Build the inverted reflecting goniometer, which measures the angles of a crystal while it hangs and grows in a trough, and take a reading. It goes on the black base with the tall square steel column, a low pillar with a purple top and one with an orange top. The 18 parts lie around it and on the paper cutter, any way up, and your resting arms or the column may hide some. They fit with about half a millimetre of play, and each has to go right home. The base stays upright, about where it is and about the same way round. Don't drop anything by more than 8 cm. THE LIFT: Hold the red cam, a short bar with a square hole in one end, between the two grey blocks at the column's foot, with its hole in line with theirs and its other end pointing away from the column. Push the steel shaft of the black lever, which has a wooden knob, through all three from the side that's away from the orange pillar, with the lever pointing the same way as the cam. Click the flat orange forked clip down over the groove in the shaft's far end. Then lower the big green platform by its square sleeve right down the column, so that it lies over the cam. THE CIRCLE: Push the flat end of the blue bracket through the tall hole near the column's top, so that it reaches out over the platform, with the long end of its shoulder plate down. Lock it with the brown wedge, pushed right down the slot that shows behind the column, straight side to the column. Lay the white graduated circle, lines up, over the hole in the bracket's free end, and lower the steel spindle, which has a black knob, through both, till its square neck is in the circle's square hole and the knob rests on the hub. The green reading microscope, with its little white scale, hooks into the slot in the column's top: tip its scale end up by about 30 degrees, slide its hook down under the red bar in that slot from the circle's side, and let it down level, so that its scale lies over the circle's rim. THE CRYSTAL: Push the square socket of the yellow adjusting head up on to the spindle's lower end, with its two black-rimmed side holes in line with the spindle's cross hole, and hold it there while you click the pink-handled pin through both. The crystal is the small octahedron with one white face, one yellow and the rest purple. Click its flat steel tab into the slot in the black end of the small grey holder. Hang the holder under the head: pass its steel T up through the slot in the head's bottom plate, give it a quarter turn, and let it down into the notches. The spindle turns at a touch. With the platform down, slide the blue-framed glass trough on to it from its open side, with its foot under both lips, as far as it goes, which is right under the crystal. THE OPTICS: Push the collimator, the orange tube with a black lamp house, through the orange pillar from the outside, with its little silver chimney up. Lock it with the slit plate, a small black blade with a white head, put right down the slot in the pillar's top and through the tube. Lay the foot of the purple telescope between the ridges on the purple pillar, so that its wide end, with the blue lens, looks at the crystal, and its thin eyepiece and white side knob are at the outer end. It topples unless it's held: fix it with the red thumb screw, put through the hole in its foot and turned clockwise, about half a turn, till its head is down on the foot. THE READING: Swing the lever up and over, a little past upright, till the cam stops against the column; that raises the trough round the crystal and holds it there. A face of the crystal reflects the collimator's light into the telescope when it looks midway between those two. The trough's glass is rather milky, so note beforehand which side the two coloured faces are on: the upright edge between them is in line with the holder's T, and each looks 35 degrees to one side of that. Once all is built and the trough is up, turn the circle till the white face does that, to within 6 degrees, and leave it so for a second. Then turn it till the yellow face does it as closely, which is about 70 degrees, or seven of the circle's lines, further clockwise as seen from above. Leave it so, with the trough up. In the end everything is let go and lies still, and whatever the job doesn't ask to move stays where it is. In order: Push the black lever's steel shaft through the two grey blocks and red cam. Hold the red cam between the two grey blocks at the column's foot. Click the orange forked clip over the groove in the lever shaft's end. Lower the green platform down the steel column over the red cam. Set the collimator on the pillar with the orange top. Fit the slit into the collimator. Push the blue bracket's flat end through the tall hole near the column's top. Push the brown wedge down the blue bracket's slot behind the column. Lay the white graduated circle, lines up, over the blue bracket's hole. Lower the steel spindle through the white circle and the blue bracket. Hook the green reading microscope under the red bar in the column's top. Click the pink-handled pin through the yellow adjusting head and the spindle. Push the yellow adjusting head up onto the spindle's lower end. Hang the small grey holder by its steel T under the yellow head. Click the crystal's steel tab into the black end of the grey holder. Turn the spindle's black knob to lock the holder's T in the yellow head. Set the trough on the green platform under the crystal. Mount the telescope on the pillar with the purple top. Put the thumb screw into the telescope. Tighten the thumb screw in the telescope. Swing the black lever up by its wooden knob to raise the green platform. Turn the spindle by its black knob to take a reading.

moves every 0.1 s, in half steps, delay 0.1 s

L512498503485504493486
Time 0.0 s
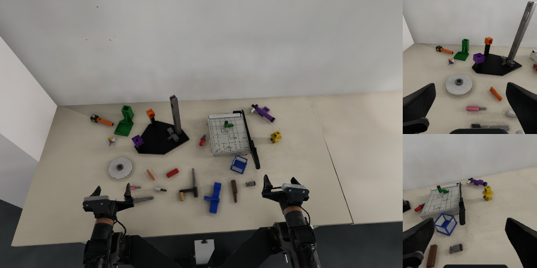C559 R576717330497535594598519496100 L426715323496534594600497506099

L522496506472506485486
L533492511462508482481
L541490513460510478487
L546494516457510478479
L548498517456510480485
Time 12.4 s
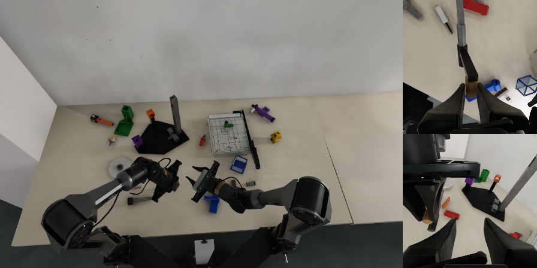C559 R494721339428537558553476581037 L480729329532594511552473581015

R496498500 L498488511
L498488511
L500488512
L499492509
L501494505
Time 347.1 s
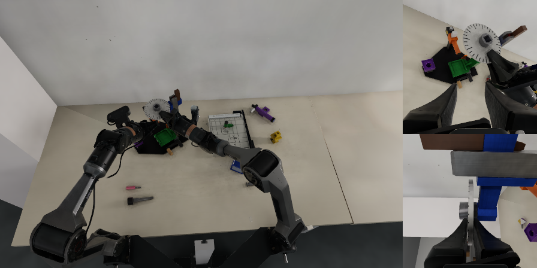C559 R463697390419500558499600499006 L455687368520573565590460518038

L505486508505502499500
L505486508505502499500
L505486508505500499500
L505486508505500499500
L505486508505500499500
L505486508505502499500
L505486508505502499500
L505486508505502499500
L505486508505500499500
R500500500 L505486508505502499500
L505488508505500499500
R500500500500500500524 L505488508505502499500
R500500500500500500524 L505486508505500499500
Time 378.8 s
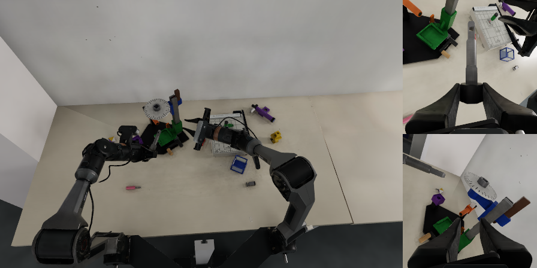C559 R489701382415526546528448581025 L460700351552577538585455474030

R501504503 L514436523489462468490
L513434522489462468490
L513438522487464467490
L513440522486464466490
L513448524483466466490
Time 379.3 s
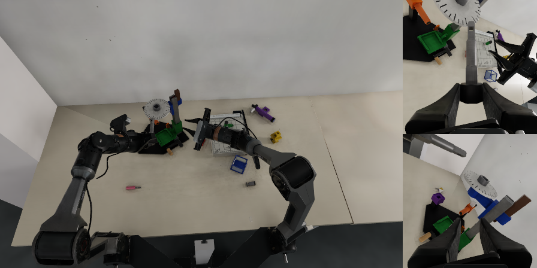C559 R489702382415526546528449581025 L462687357556569547578437500030

L511454528481466465490
L509462531480468464490
L510468534479468466490
L509470536477470465490
L508470537477468465490
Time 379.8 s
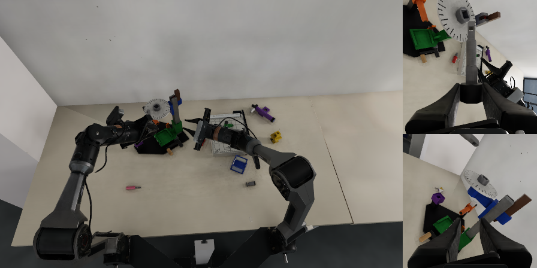C559 R489702382415526546529449581025 L464678363558562552560424524030

L506472536477470465490
L506472536478470463490
L504470535478470463490
L503470537478470463490
L503470537478470463490
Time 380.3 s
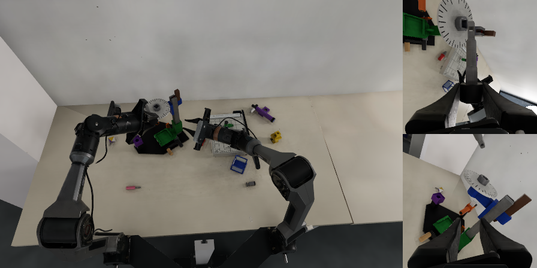C559 R489702382415526546528449581025 L465673369561557555537418544030

L503470537476472462490
L503470537476472462490
L502470539476472462490
L502472536476474462490
L503472534476474462490
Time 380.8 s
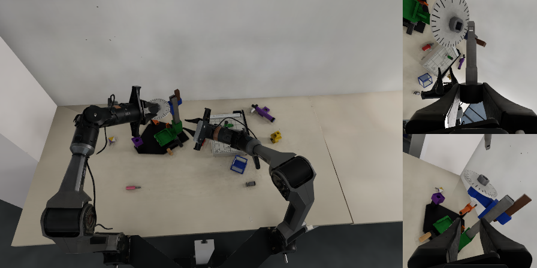C559 R489702382415526546528449581025 L465666378562551560504422562030

L503472534476476462490
L503472534474476461490
L501472533474476461490
L501474533474476461490
L499478532474476461490
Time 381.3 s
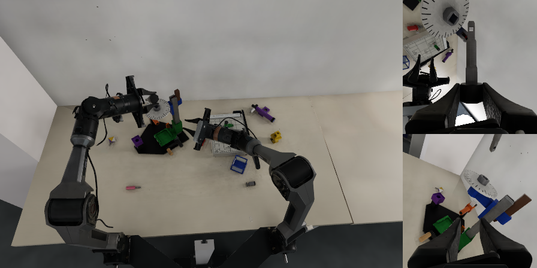C559 R489702382415526546528449581025 L465661384563545563474436572030

L499482532474478461490
L495488532474476461490
L492490533473476463490
L490494536473474463490
L487498537473474463490
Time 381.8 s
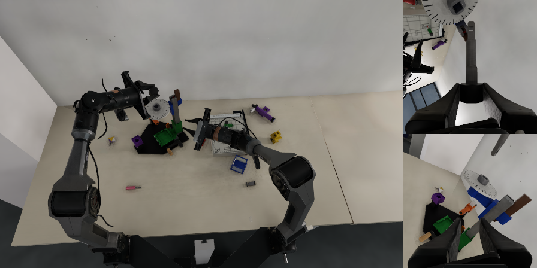C559 R489702382415526546528449581025 L465659390563542565450458576030

L484500537473474463490
L484500537473474463490
L484502537473472463490
L485504536474472461490
L489502526483480473490
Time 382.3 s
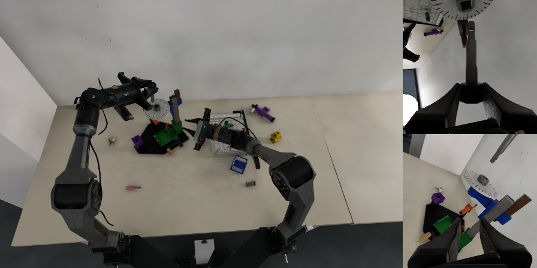C559 R489702382415526546528449581025 L462660396561540568431485570030

L490508520490488482490
L492514514494492487490
L493518512495492490490
L493522512495492490490
L494522510494494491490
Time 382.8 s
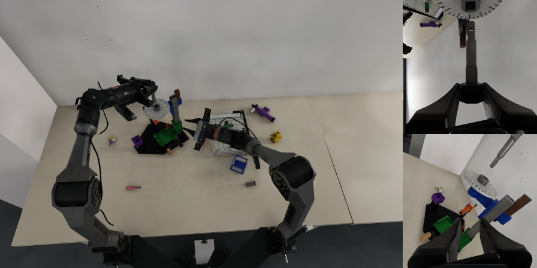C559 R489702382415526546528449581025 L461662398560539570426495567030

L494520510495494492490
L494518510495494492490
L495514509497496493490
L496510507499496495490
L496506507
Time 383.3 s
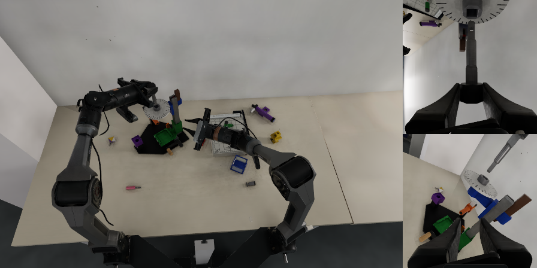C559 R489702382415526546528449581025 L461665398560539570425498566030

L496506507
L497504505
L497504505
L497504505
L497504505
L497504505
L497504505
L497504505
L497504505
L496504502
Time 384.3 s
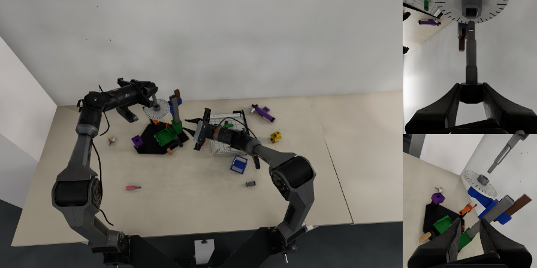C559 R489702382415526546528449581025 L461665399560538571424499565030

L497504501
hold
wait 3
L500502500
L500504500503498499490
L500508500
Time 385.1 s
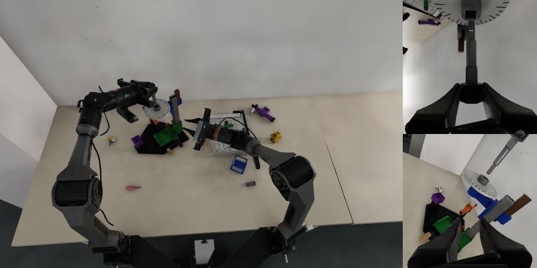C559 R489702382415526546528449581025 L460666399559538571423500564030

L501508498
hold
L502494497
L502490497
L503490495
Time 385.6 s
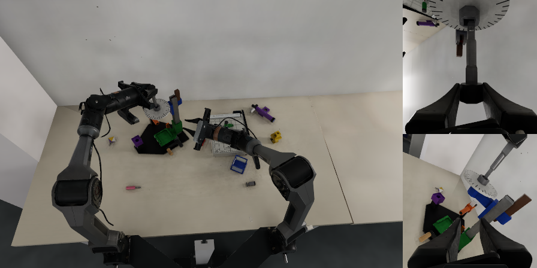C559 R489702382415526546528449581025 L460668400559538572423500564030

L503490495
L503490495
L503490495
L503490495
L500490496
L500492496
L500494496
L502494497
L502494497
L501494498
L501494498
L501494498
L501494498
L501494498
L501494498
L501494498
L501496498
hold
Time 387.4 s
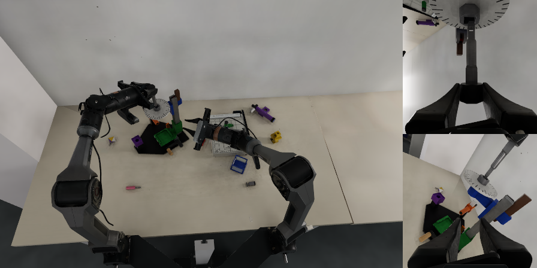C559 R489702382415526546528449581025 L460668399559537572423499564030

L500514500
L500528500
L500530500
L499530502
L499526502
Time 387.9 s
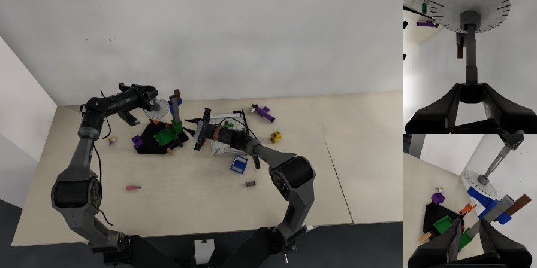C559 R489702382415526546528449581025 L460671399559537572423499564030

L499526502
L499526502
L499524502
L501524503
L502524501
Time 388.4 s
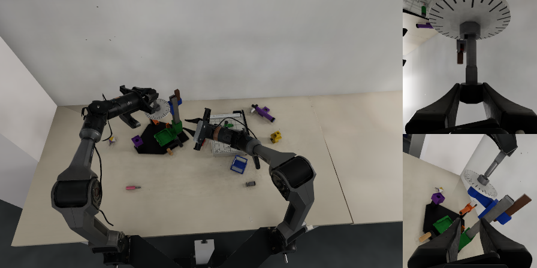C559 R489702382415526546528449581025 L460674399559536572423498564030

L501524503
L499520502
L500516500
L499516502
L499514502
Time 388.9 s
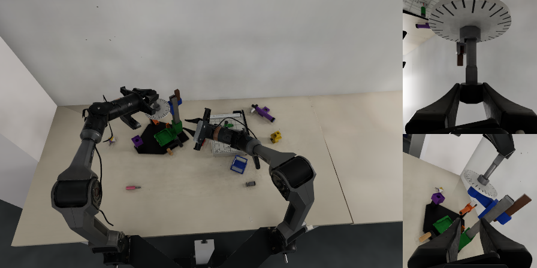C559 R489702382415526546528449581025 L460675399559536572423498564030

L499514502
L499514502
L499514502
L499514502
L500514500
L499512502
L499510502
L501506503
L501506503
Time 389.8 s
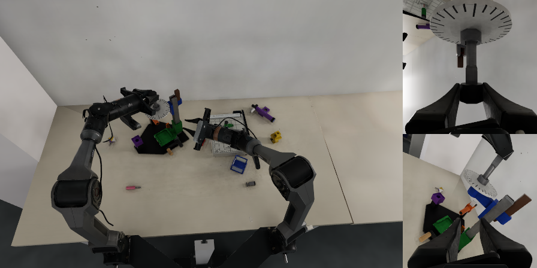C559 R489702382415526546528449581025 L460676399559536572423499564030

L499506502
L499506502
L501506503
L501506503
L499506502
L499506502
L501506503
L501506503
L501520503
L501530503
L501530503
L501530503
L501526503
L501526503
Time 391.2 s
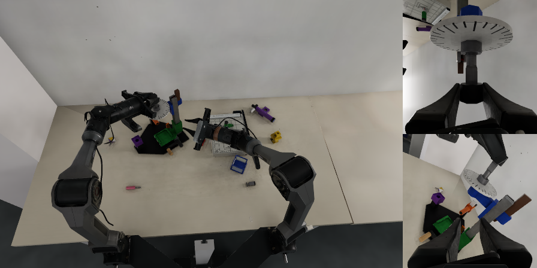C559 R489702382415526546528449581025 L460680399559536572423499564030

L501524503
L501518503
L501518503
L501522503
L501522503
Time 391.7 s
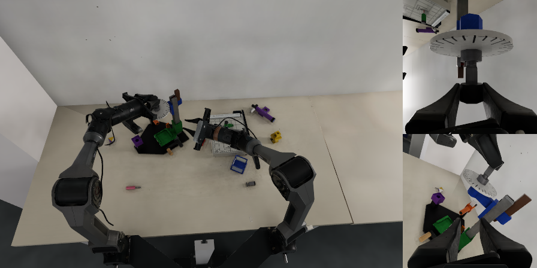C559 R489702382415526546528449581025 L460682399559536572423499564030

L501520503
L501514503
L501510503
L501508503
L499506502
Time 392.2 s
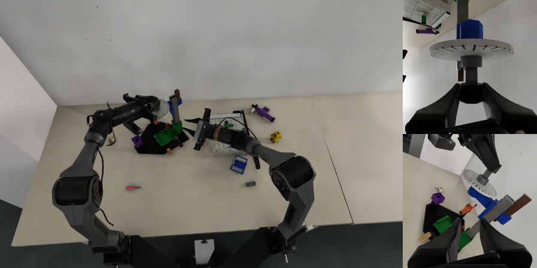C559 R489702382415526546528449581025 L460684399559536572423499564030

L500504500
hold
L500510500
L499516502
L502520501
L501520503
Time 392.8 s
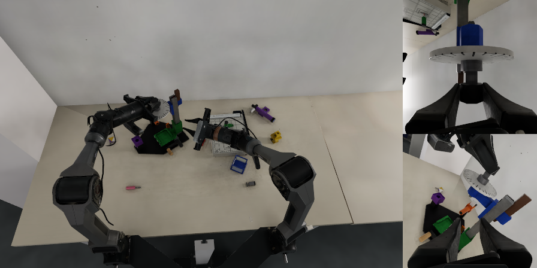C559 R489702382415526546528449581025 L460686399559536572423499564030

L499520502
L500518500
L500514500
L500508500
hold
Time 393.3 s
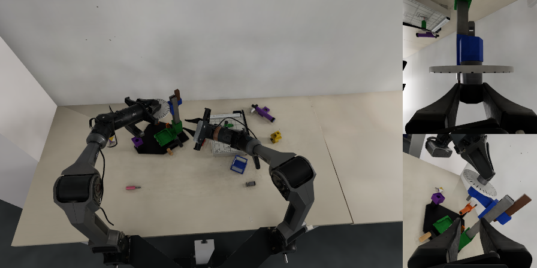C559 R489702382415526546528449581025 L460689399559536572423499564030

hold
hold
R517512515491510506505 L500500500
R532526531483522513505
R548538543475530518507 L500500500500500500516
R556542546474532519500 L500500500500500500516
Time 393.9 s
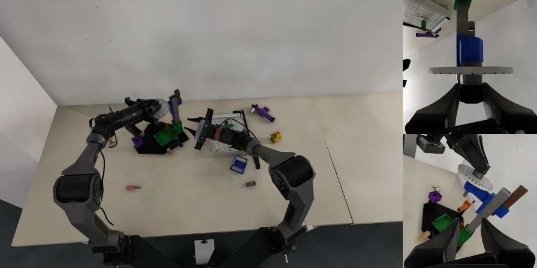C559 R493706386419526552539456581031 L460689399559536572423499564031

R562540545476534520506 L482488480501500503513
R563538543477534519500 L466478456
R543524529484524514500 L472478457
R544524527487524513500 L487476457509510512500
R551530528486526515500 L498476454514516523500
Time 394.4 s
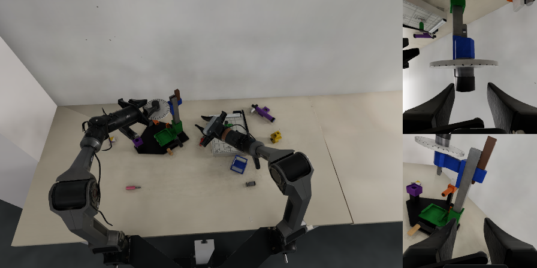C559 R503713393429528564558473576037 L455687396556537574421496562044

R542524523489520510500 L503482460513516522500
R548528525488524512500 L505482461515516525500
R555532524488528512500 L502484462517516529500
R549528520489524510500 L504488467513514524500
R555532522489524510500 L504488467514516527500
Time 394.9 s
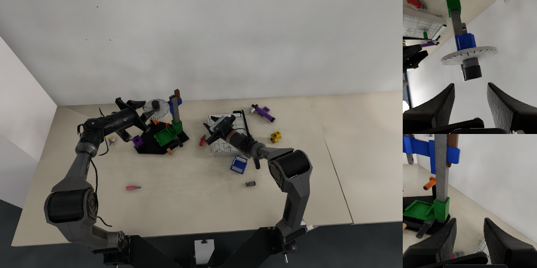C559 R515721398441530575575486565037 L455682389557538573430475567044

R559536522489526510500 L503490464515516530500
R552532518490524508500 L505492465514516527500
R556536515490526508500 L504496463514516527500
R561540516489528510500 L504500463515516530500
R554536514490526508500 L503502464511516528500
